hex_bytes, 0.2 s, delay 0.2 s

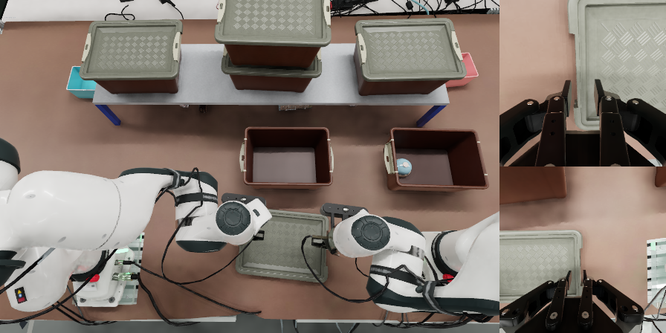R 221 956 68, -1 100 1, 99 1 -12, 28. L -47 954 96, 1 100 0, 99 -1 -13, 28. Camera 1036, -2 95 32, 100 3 0

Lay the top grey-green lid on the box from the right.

800805801800800800AD7800800800800800800AF1
